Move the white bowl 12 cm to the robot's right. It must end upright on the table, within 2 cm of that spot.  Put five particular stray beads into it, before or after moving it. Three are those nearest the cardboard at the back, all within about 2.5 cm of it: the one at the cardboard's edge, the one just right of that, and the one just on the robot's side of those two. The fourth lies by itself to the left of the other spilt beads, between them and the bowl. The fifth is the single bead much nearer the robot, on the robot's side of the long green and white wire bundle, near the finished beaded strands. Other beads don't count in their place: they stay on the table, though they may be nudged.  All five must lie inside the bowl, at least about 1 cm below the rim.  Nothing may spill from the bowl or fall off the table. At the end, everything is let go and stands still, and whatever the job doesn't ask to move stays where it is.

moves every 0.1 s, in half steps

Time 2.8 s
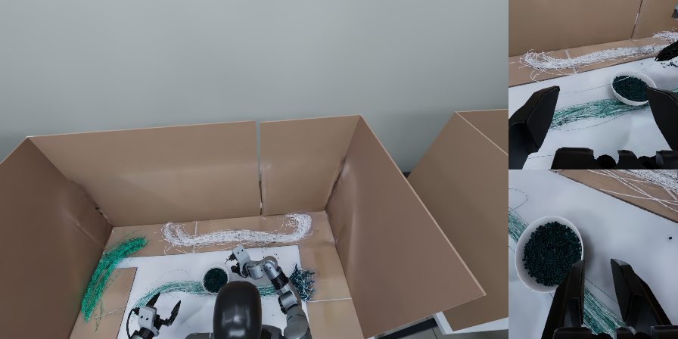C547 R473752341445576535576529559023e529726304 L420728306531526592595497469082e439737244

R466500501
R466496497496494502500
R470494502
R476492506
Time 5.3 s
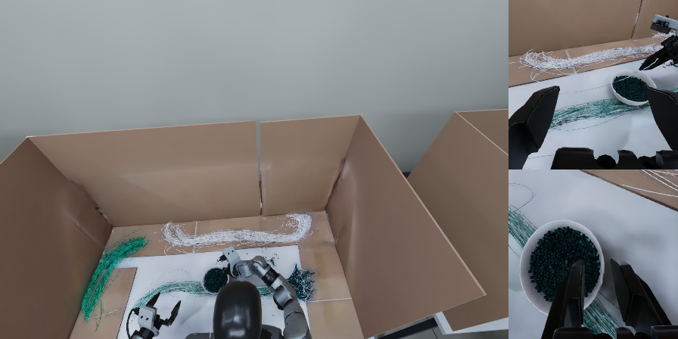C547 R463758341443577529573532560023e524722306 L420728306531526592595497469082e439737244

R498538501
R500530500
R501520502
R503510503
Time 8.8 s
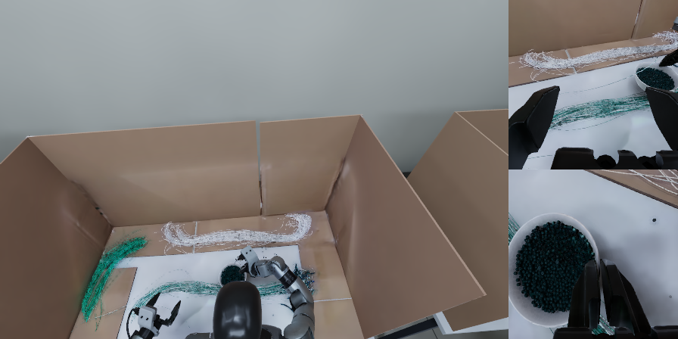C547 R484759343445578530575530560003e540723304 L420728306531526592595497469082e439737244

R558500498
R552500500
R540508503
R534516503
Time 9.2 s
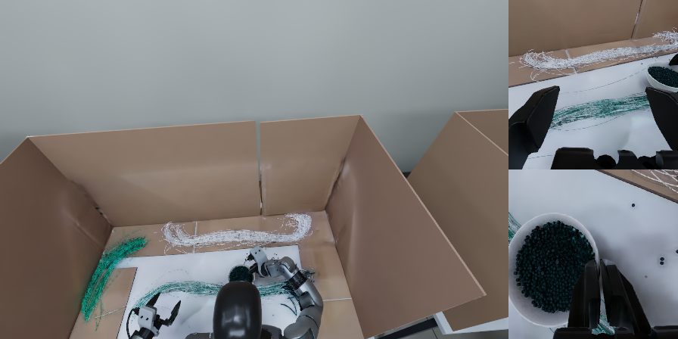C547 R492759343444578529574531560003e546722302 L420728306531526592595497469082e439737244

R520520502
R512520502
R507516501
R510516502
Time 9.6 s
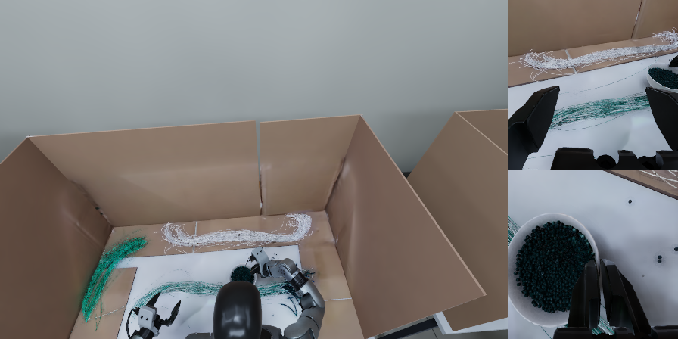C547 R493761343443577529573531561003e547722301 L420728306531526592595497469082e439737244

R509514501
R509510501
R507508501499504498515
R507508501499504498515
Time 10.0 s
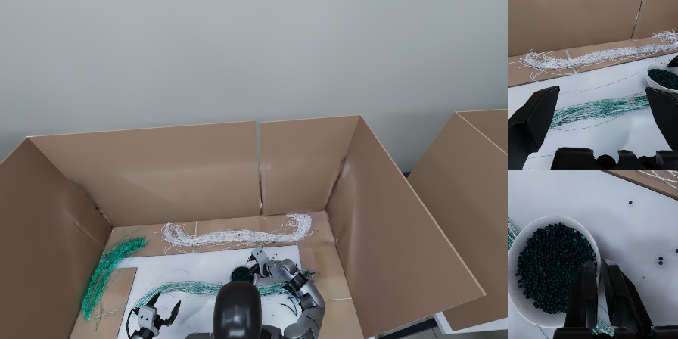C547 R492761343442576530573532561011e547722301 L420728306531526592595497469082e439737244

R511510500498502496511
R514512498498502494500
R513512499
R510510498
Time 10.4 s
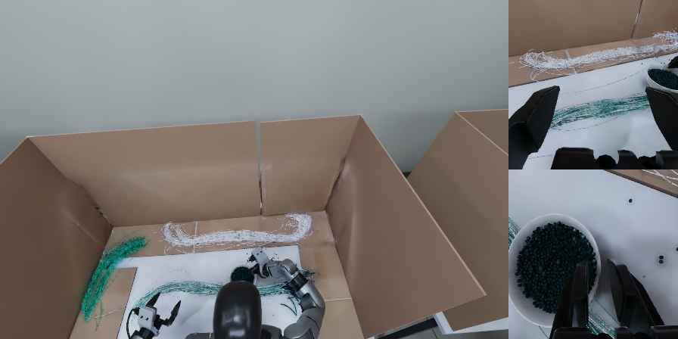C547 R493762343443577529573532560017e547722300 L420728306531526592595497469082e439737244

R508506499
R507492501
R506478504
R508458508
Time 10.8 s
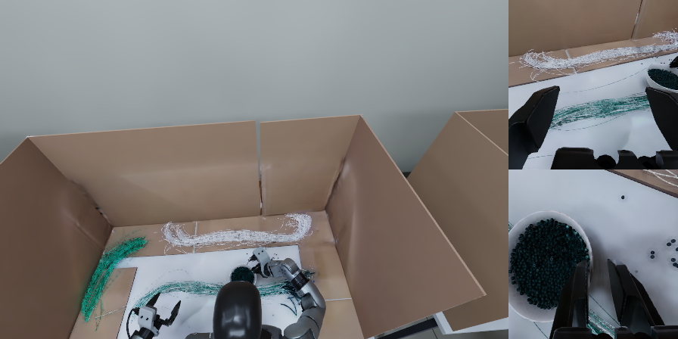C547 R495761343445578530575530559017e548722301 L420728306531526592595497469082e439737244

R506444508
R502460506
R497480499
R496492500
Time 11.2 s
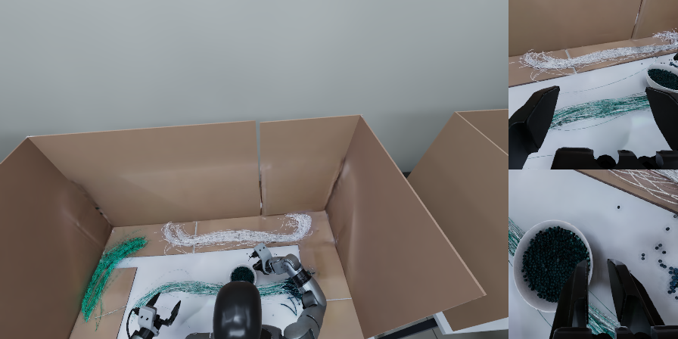C547 R496756344445578529575530560017e548719302 L420728306531526592595497469082e439737244

R496492500
R496494500
R496492500
R496494502
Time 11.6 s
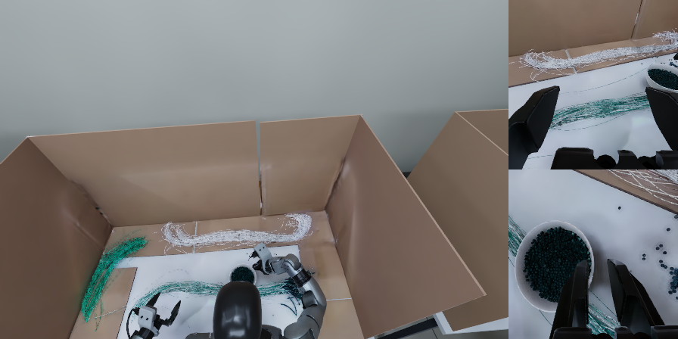C547 R495755344445578529574531560017e548719302 L420728306531526592595497469082e439737244

R498496501
hold
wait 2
R491502519506496498500
R484504539512490493500
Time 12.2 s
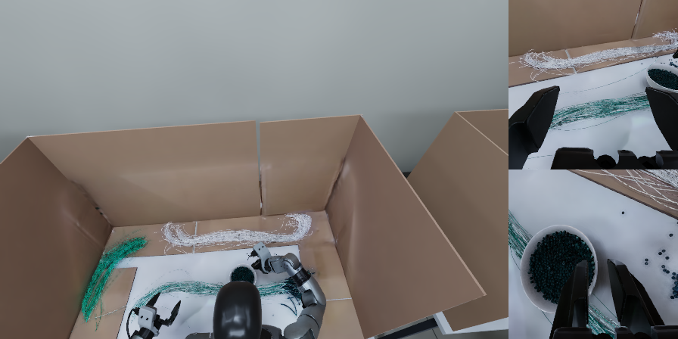C547 R494754346443577529572530562017e547718304 L420728306531526592595497469082e439737244

R482522560521486483500
R483536559520486481500
R491536545516490482500
R498534538515490485496
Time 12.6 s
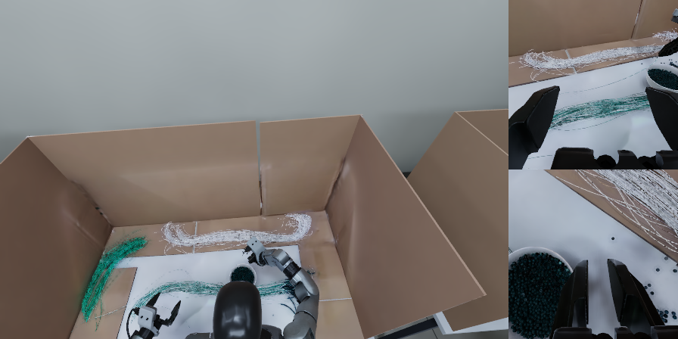C547 R490758355447578533569517570016e542715309 L420728306531526592595497469082e439737244

R496532532514490486500
R496530532514490488500
R498526527512492488500
R503518518510496492500
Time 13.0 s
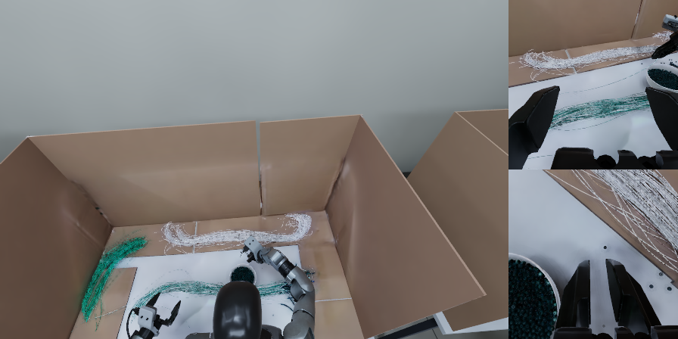C547 R489763359449578535566509575014e538715310 L420728306531526592595497469082e439737244

R500514515508496492500
R499512513508496492500
R499514513508496492500
R501514513508496492500
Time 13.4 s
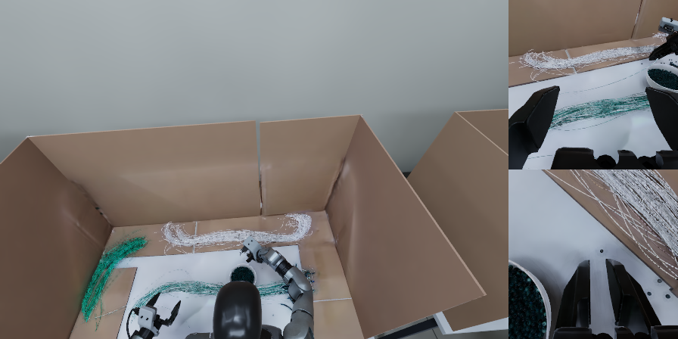C547 R488765361450578537564505576014e536715310 L420728306531526592595497469082e439737244

R499514513508496492500
R499512513508494492500
R500508511507496495500
R503506507505498496500
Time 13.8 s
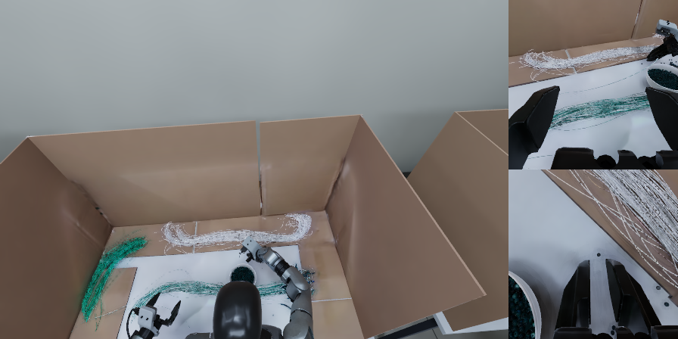C547 R488766362451578538563502578014e534715311 L420728306531526592595497469082e439737244

R502502504
R503504501
R503504501
R503504501
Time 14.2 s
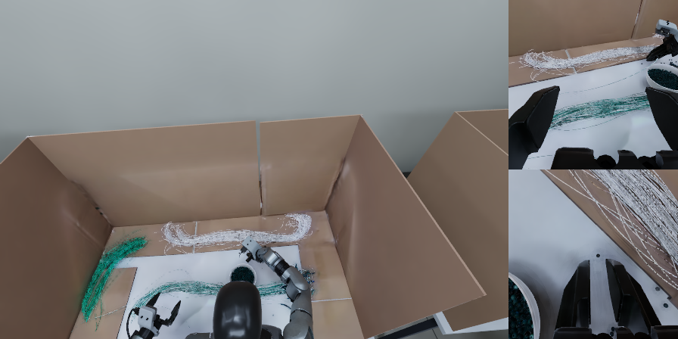C547 R488767362451578538563501578014e534715311 L420728306531526592595497469082e439737244

hold
hold
hold
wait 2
R496514506
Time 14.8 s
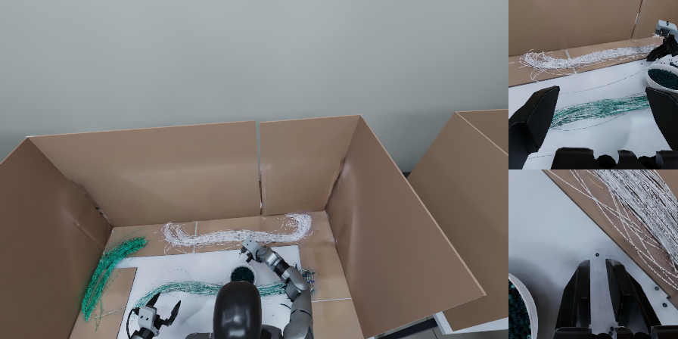C547 R488767362451579538563501578014e533715311 L420728306531526592595497469082e439737244

R491528510
R494532511
R501526513
R502516510
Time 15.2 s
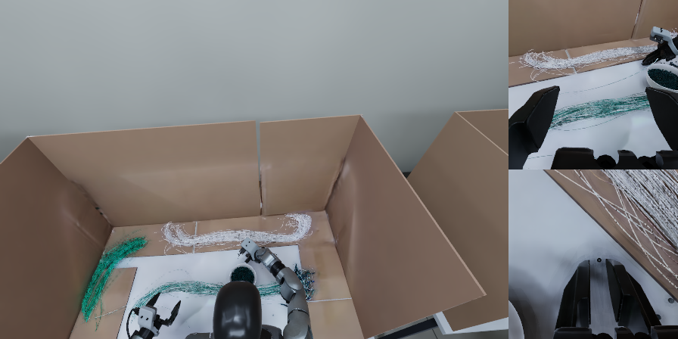C547 R486772364451578538563501578014e529716311 L420728306531526592595497469082e439737244

R500510506
R503506501499500498486
R504506498499500498486
R502506495
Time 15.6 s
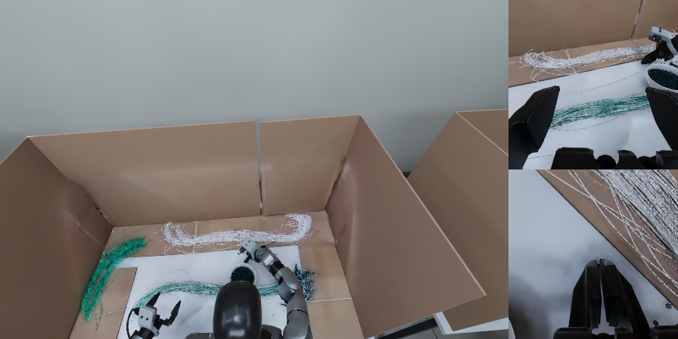C547 R486772365451578539563500578002e528716311 L420728306531526592595497469082e439737244

R502506495
R502506495
R502506495
R503494497
R501480497
R499460498
R494442500
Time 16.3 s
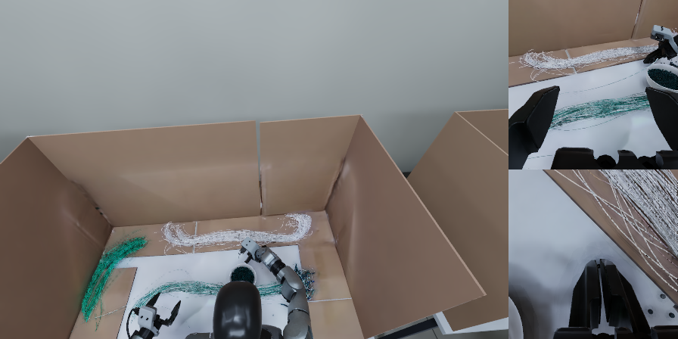C547 R487770364453580538562500578002e530715311 L420728306531526592595497469082e439737244

R491452504
R488472503
R491484504
R492486506
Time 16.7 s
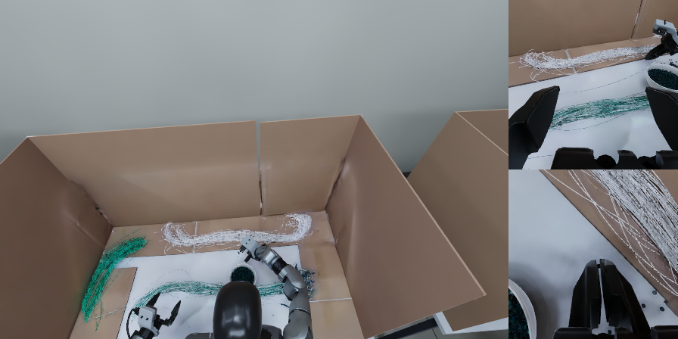C547 R487766363453580537562500578002e532714312 L420728306531526592595497469082e439737244

R492486508
R497490508
R498492505
R498496501
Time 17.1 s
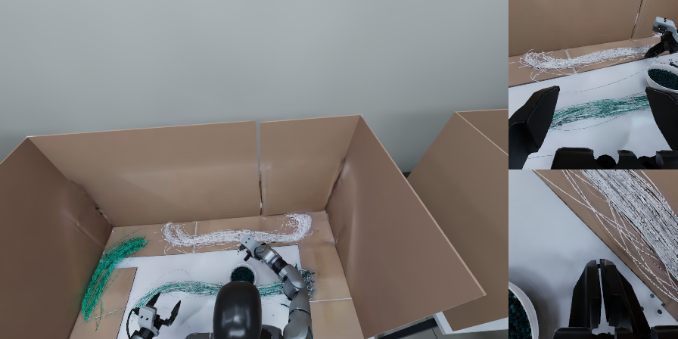C547 R486765364452579538562500578002e532713312 L420728306531526592595497469082e439737244

hold
hold
hold
hold
R500484480
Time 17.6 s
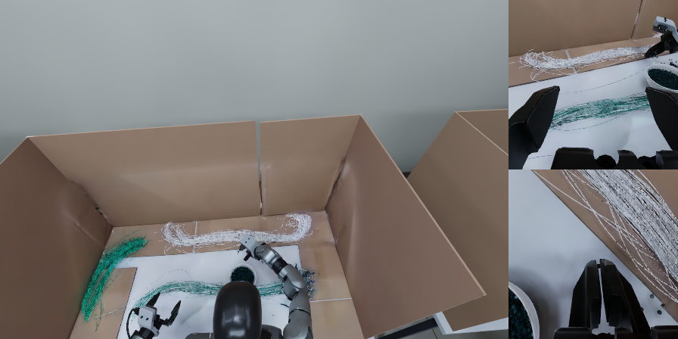C547 R486764364452578539563500578002e533714312 L420728306531526592595497469082e439737244

R499466457
R496456434
R490456424
R491456426
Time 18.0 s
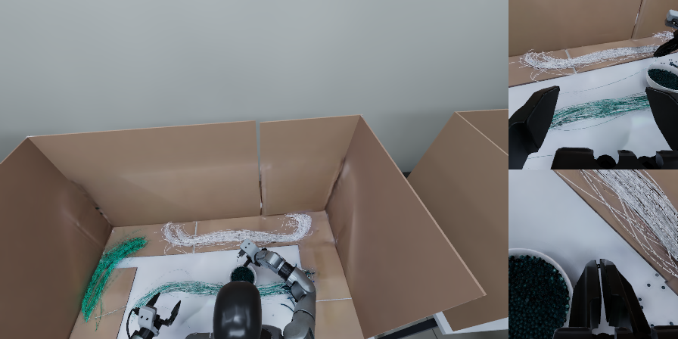C547 R487758354452579539563500578002e540716309 L420728306531526592595497469082e439737244

R492474423
R497494419500498504498
R497504425
R494514444
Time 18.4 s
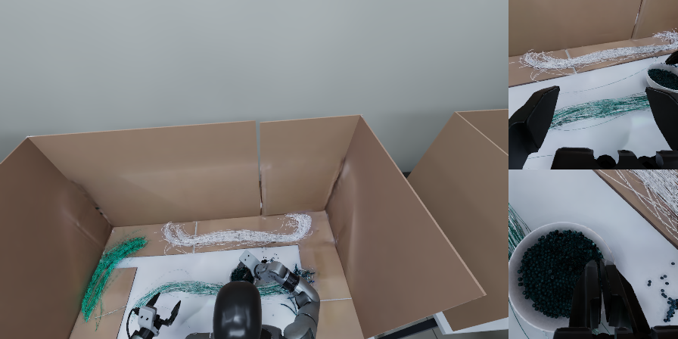C547 R486757341451578539562501578002e543721304 L420728306531526592595497469082e439737244

R494526459
R496532469
R497522482
R500510494
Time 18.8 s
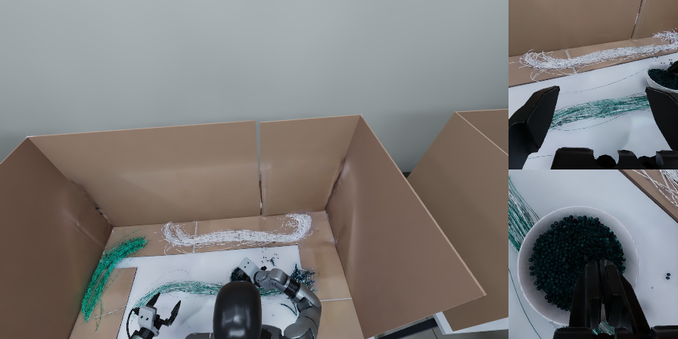C547 R486760337450578538562501578002e544724300 L420728306531526592595497469082e439737244

R500506496502500499514
R500506496500500500510
R500506496500500500506
R501506497
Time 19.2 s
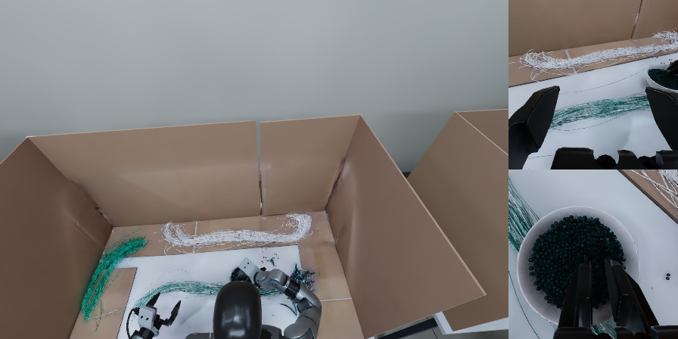C547 R486761336450577539562501578011e544725300 L420728306531526592595497469082e439737244

R501504497
hold
R499492498
R500480500
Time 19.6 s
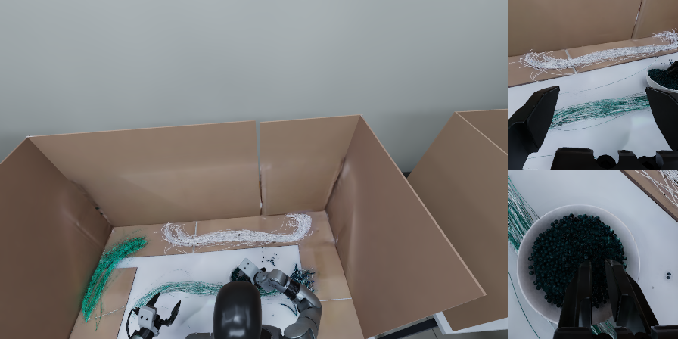C547 R486760336450577539562500578011e544725300 L420728306531526592595497469082e439737244

R504466505
R505454511
R503466507
R503484503
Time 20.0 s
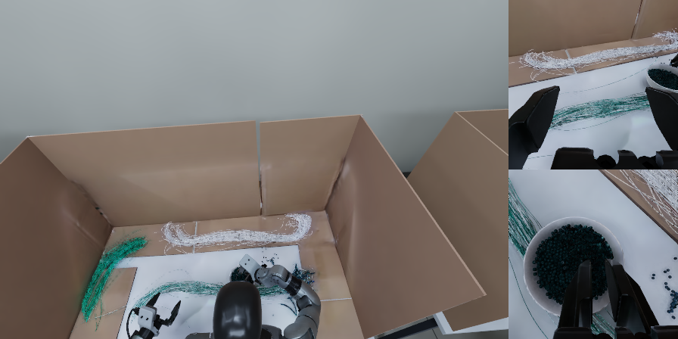C547 R487755338450577539562500578011e544723302 L420728306531526592595497469082e439737244

R502496499
hold
hold
hold
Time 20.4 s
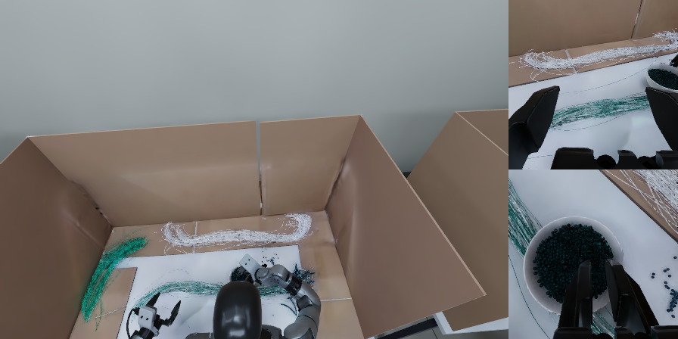C547 R487755338450577539562500578011e544723302 L420728306531526592595497469082e439737244

hold
hold
R511498517500510500500
R523498534500520500500
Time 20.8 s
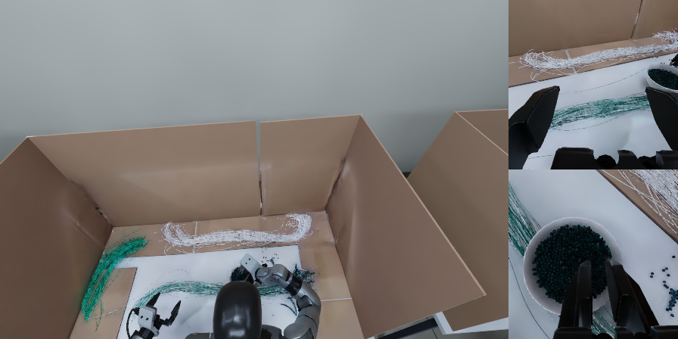C547 R488754339451577540564501577011e544723302 L420728306531526592595497469082e439737244

R539502553499534498500
R546504563499540498500
R532502545498528501500e507488506
R534508546498528501500e507490506
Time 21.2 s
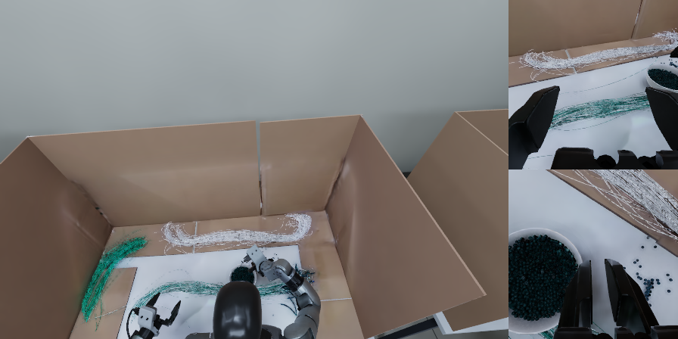C547 R495755348461578549578500562011e544722303 L420728306531526592595497469082e439737244

R539514553498534501500
R544528560498542501500
R547528565502544499500
R535520548503530497500
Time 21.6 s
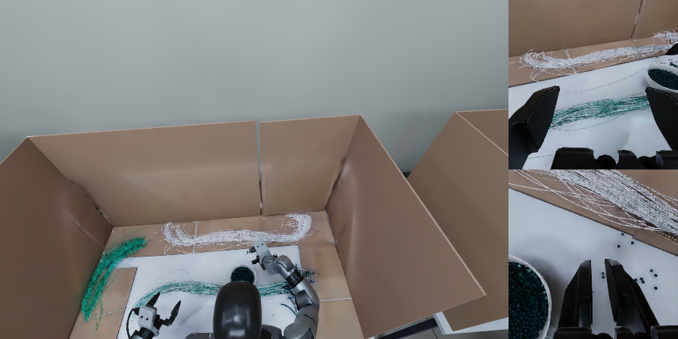C547 R501759357472579555590502544011e543722303 L420728306531526592595497469082e439737244

R531522537503524497500
R527520534503522497500
R524522531502522499500
R522520528501518497500
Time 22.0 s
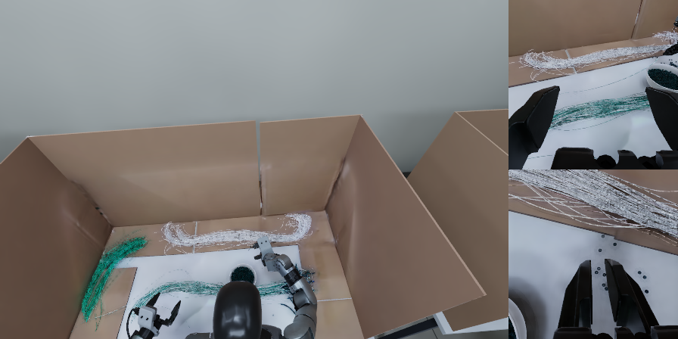C547 R506763362480579558595501531011e541723303 L420728306531526592595497469082e439737244

R516512522501514497500
R512508519501510497500
R511508515502508499500
R511506515504508498500
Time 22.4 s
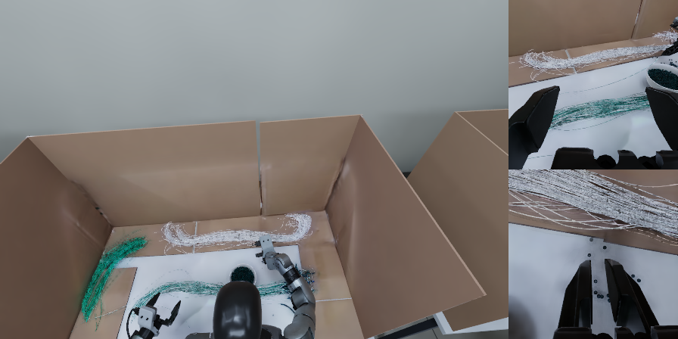C547 R508765365484579559597501525011e540723304 L420728306531526592595497469082e439737244

R506506515504508498500
R508508514501508497500
R508506514501508497500
R506504510
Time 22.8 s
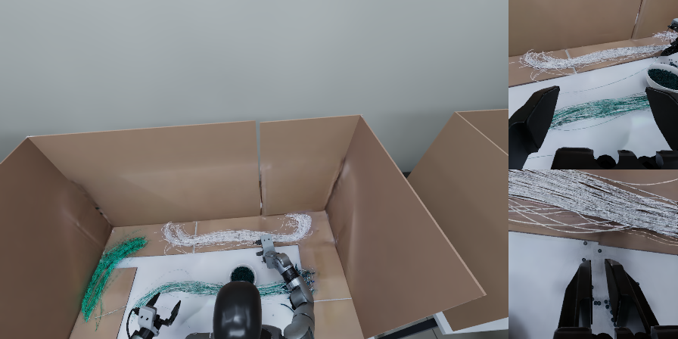C547 R509767366487579559598501520011e539723304 L420728306531526592595497469082e439737244

R503500507
R502498506
R500496504
R500496504
R500496504
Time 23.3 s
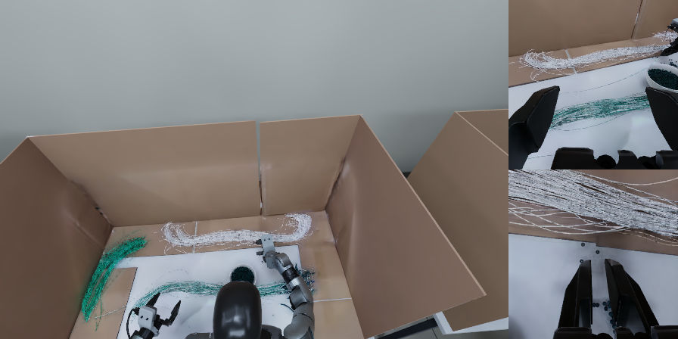C547 R509767367488579560598500519011e538723305 L420728306531526592595497469082e439737244

R499498503
hold
hold
hold
R499514509
